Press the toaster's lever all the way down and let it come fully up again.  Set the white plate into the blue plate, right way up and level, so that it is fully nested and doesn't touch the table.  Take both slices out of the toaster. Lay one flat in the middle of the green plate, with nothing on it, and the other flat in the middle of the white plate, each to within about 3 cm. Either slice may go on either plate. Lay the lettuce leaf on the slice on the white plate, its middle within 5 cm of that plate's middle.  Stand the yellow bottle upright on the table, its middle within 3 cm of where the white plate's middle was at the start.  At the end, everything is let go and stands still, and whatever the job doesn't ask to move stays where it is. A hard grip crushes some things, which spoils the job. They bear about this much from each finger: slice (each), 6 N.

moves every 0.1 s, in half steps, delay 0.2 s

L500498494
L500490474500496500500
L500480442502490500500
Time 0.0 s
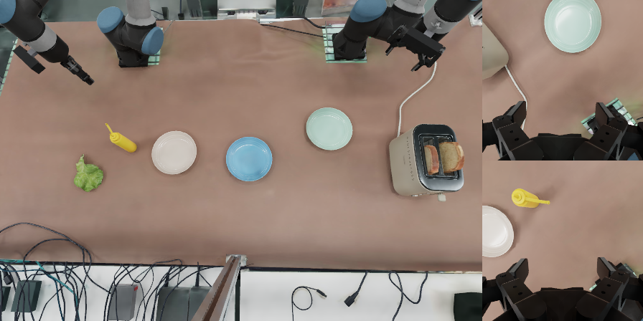C576 R358677371502600499425502566085 L620674376499600503423498564085

L504470404502484498500
L508464362502476498500
L518466320504470496500
L529474282504464496500
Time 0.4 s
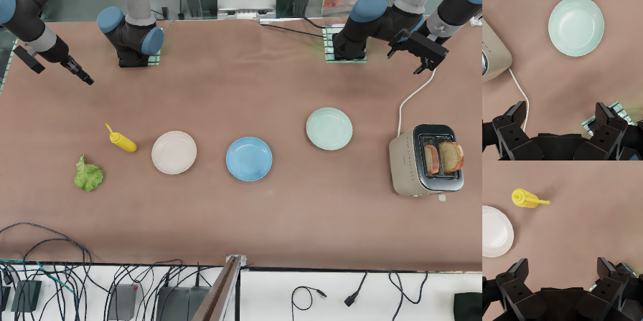C576 R358677371502600499425502566085 L619672370499600503421498562085

L547492248504460496500
L543500298504468498500
L561522282504464498500
L581544270506462496500
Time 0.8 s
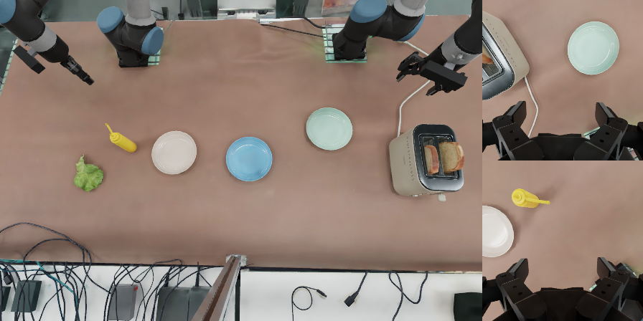C576 R358677371502600499425502566085 L622668346500600504414498550085

L570542316504470498500
L593566296504466496500
L615592288504464496500
L598580332504470498500
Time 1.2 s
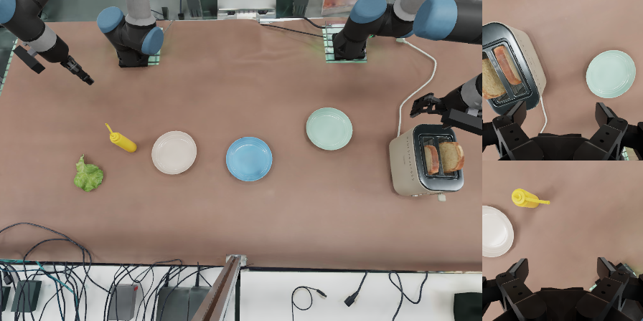C576 R358677371502600499425502566085 L630671320501600506407498537085

L618604324504468498500
L634622328506466498500
L610602368504474498500
L622618370504472498500
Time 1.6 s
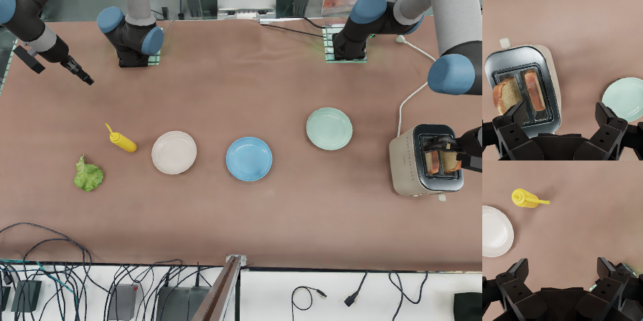C576 R358677371502600499425502566085 L642681298501600507403499525085

L626626382504474498500
L628630392504474498500
L618622408504476498500
L594600432504482498500
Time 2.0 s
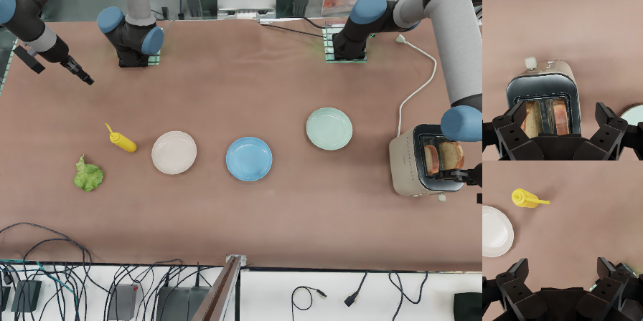C576 R358677371502600499425502566085 L656694281501600509401499513085

L564568458502488498500
L538544476502492500500
L522526488
L512514496
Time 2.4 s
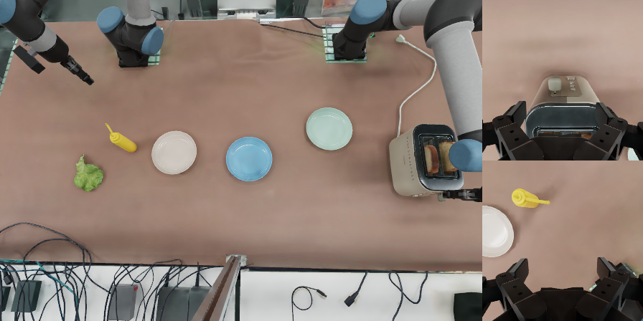C576 R358677371502600499425502566085 L667705272501599510400500506085

L506510498
L504506500
L502506502
L500504502
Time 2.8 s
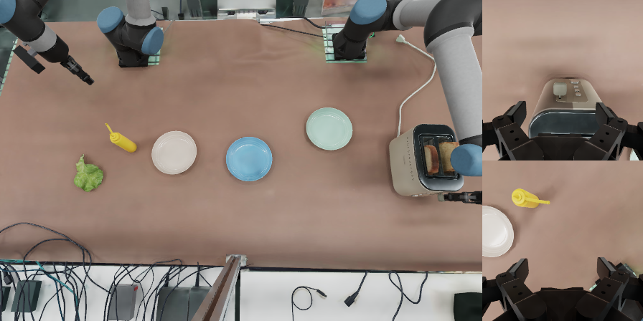C576 R358677371502600499425502566085 L670708270500599510400500504085

hold
hold
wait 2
L502506502500502500460
L504512502500502500460
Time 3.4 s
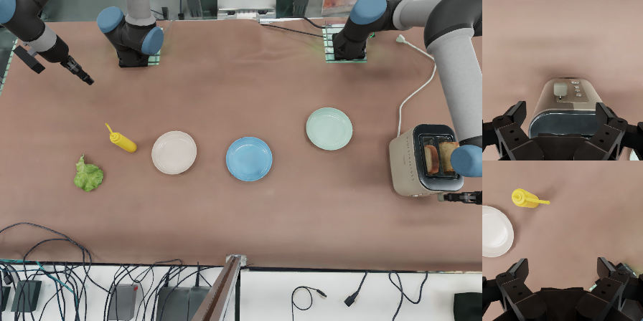C576 R358677371502600499425502566085 L670708271500599511400500504085

L504518504512502498460
L504522504522502498490
L502526504532502498460
L502526502538502498460
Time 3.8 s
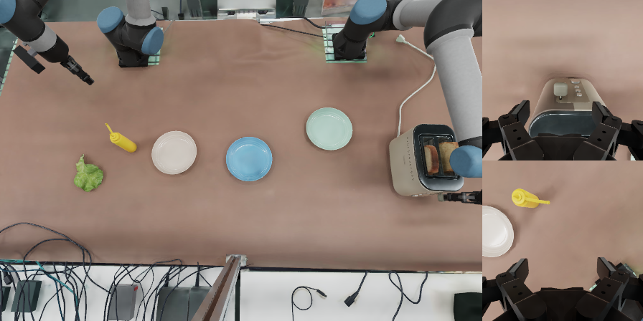C576 R358677371502600499425502566085 L670709271500599512400500504069

L500532502532500498460
L500536500526500498460
L498542500518500498460
L498546500512500498470
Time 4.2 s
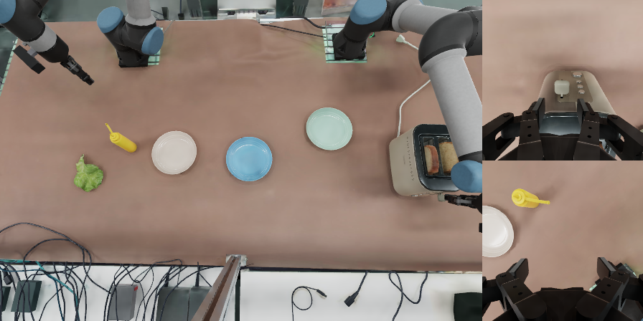C576 R358677371502600499425502566085 L670713271501597526400500504035

L498546498510502500485
L498548498508502500494
L498548498508502500500
L498548498508502500500
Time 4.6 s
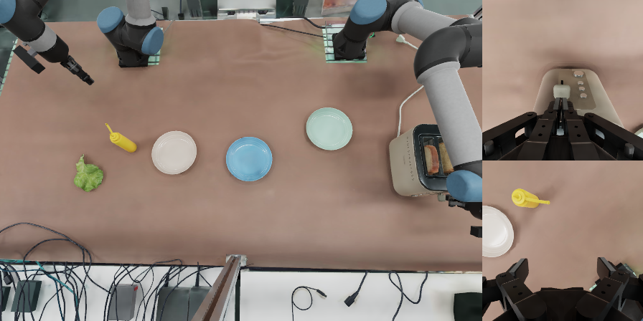C576 R358677371502600499425502566085 L670718272501595532400500504003

L500538498506500498500
L500536498
L500534498
L500534498
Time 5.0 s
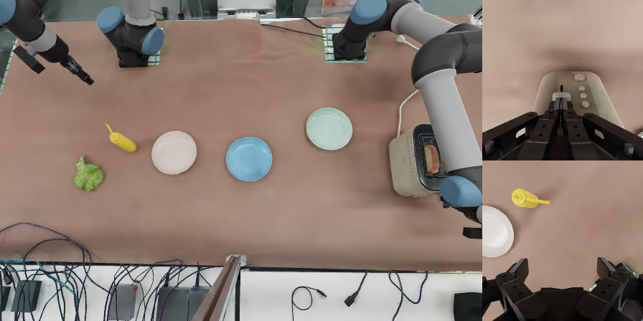C576 R358677371502600499425502566085 L670723272501594535400499504001

L498536498
L498536498502502500499
L498534498
L498532500
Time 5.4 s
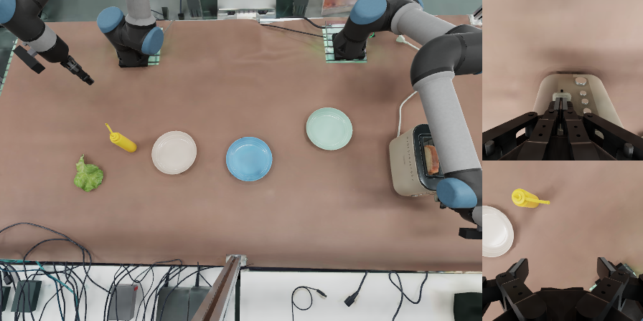C576 R358677371502600499425502566085 L670727272501593536400500504001

L498530500
L498528500
L498526500
L498524500
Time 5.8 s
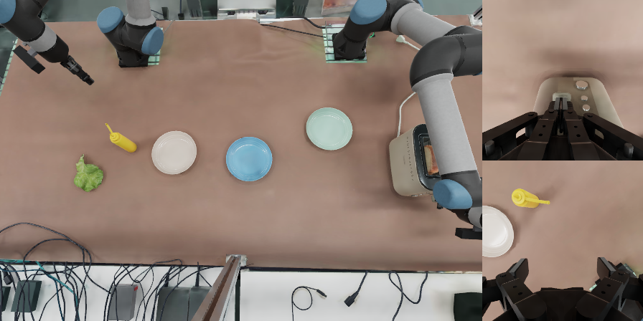C576 R358677371502600499425502566085 L670730272501593536400500504001

L498522500
L498520500
L498518500
L498518500
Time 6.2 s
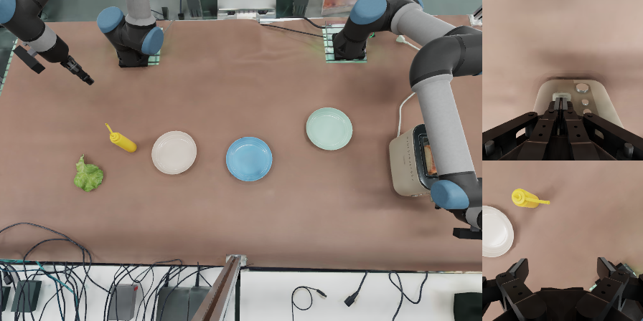C576 R358677371502600499425502566085 L670732272501593536400500504001

L498516500
L498516500502500500499
L498516500
L498516500
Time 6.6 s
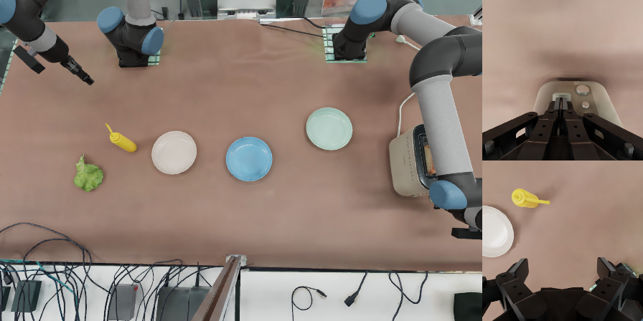C576 R358677371502600499425502566085 L670734272501593536400500504001

L498514500
L498514500
L498514500
L498514500
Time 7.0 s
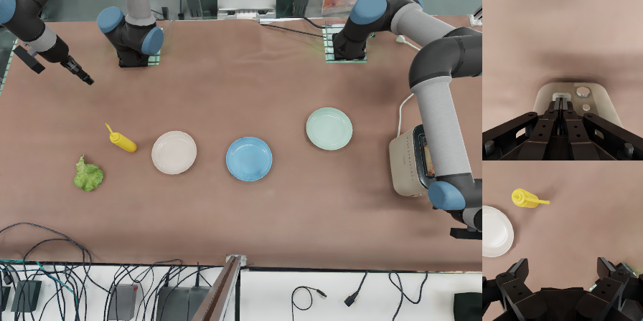C576 R358677371502600499425502566085 L670735272501593537400500504001

L498514500
L498514500
L498512500
L498510500
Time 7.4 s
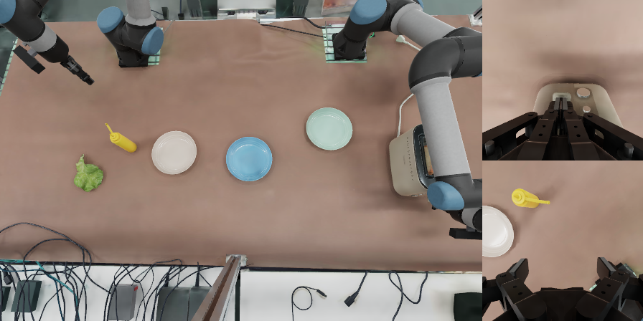C576 R358677371502600499425502566085 L670736272501593537400500504001

L498510500
L498508500
L498508500
L498506500
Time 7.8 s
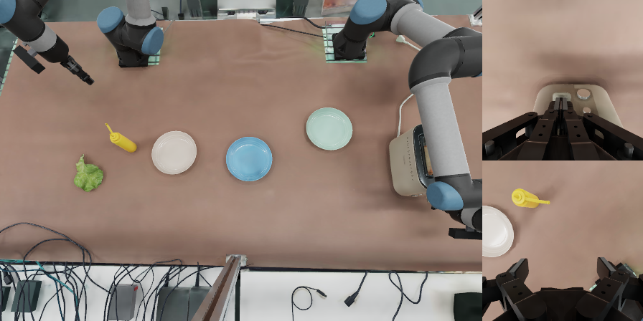C576 R358677371502600499425502566085 L670737272501593537400500504001

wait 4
L498490500
L498478500
L498466500
L498458500
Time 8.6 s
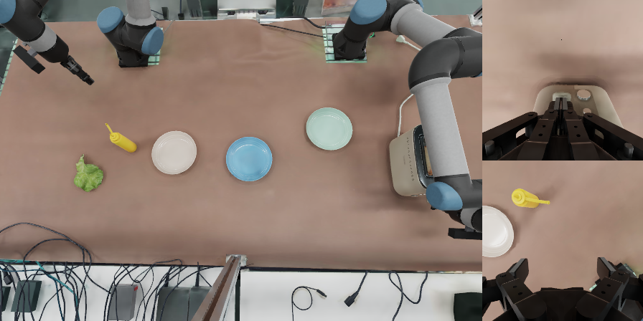C576 R358677371502600499425502566085 L670737272501593537400500504001

L498452500
L500448500
L500444500498502500499
L500442500
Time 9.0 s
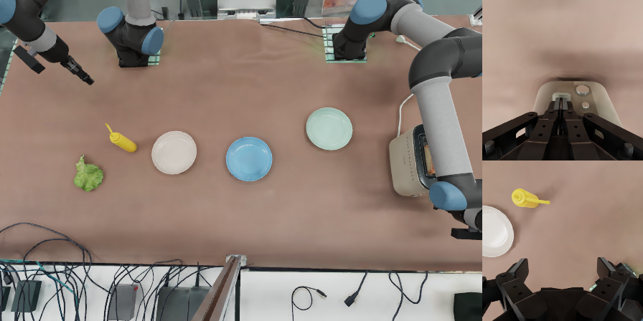C576 R358677371502600499425502566085 L670733272501593537400500504001

L500450500
L500448498496500500499
L500446498494500500499
L500442498492500500499
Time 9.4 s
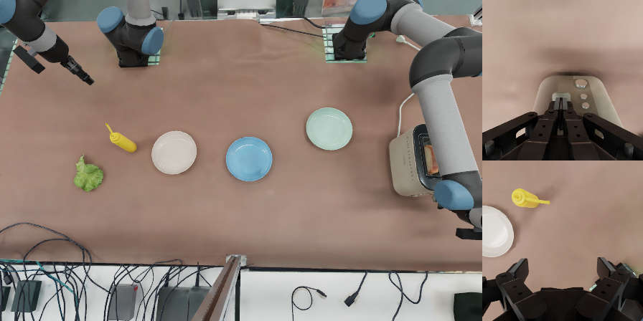C576 R358677371502600499425502566085 L670729272501593537400500504001

L500438498490500500499
L500436498490500500499
L500436498490500500499
L500436498490500500499
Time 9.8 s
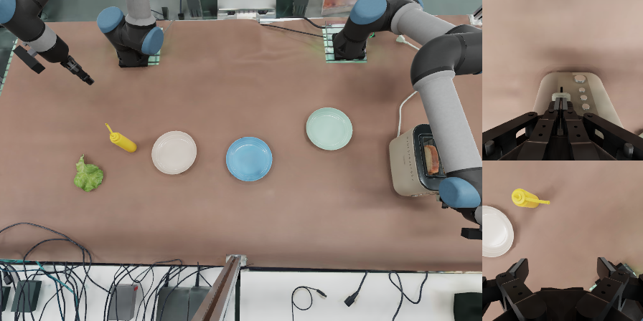C576 R358677371502600499425502566085 L670724272501594535400500504001

L500434500490500500499
L500444500490500500499
L502446506488500500540
L502448512486500500540
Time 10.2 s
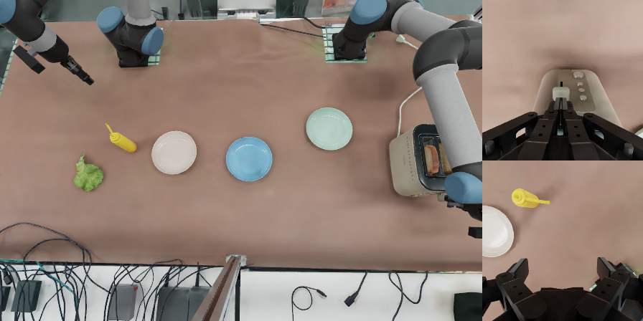C576 R358677371502600499425502566085 L670718271501595532400500504001

L502446520486500500540
L504446524484500500540
L504444528484500500540
L504448526484500500540
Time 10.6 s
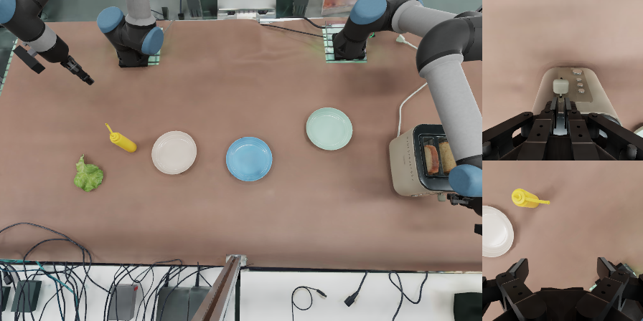C576 R358677371502600499425502566085 L670714273501596528400500504017

L504458520488500500540
L504468512490500500540
L504474506494500500540
L502480504496500500529
